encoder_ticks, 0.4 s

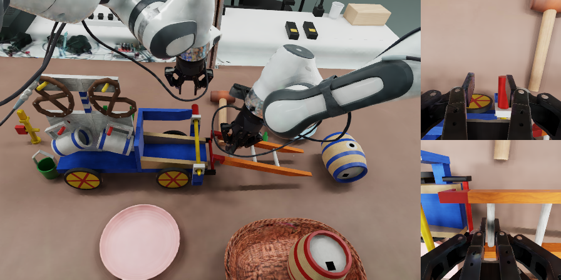R joints 50 27 -1 -112 18 151 39, 411 6 109, 0 26 -97, -4 -97 -26, 11. L joints -16 25 -24 -103 27 137 -55, 576 133 192, 26 1 -97, 1 -100 0, 40. Camera -107 182 745, 65 -14 -75, -9 -99 10
2621,2350,2040,772,2252,3761,2487,11,1863,2337,1778,878,2360,3601,1427,40

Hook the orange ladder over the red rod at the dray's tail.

2615,2370,2046,790,2256,3768,2464,0,1855,2360,1778,896,2365,3603,1430,40
